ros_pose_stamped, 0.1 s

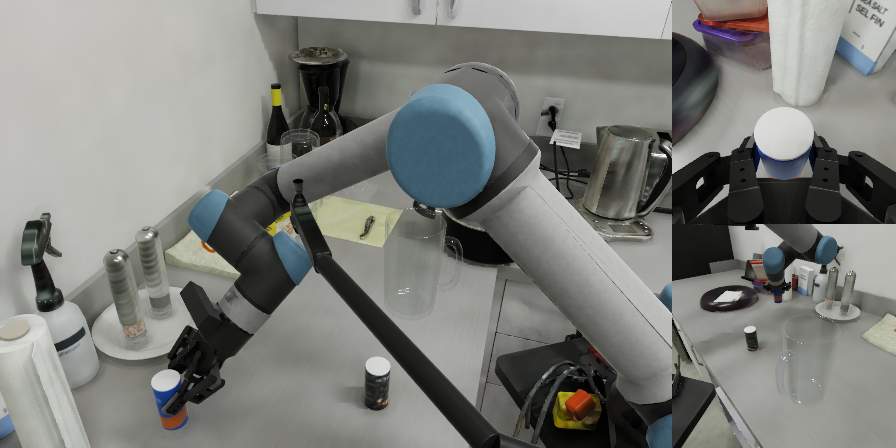R 707 200 110, 50 57 -65, 75 -66 -1, 40. Camera 274 667 754, 28 -81 -51, -94 -33 0
pose: {position: {x: 0.7071, y: 0.2003, z: 0.1102}, orientation: {x: -0.829, y: -0.372, z: -0.380, w: 0.174}}
gripper: {position: 0.0401}

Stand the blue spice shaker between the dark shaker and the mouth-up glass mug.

pose: {position: {x: 0.6725, y: 0.1442, z: 0.1289}, orientation: {x: -0.858, y: -0.294, z: -0.397, w: 0.139}}
gripper: {position: 0.0001}
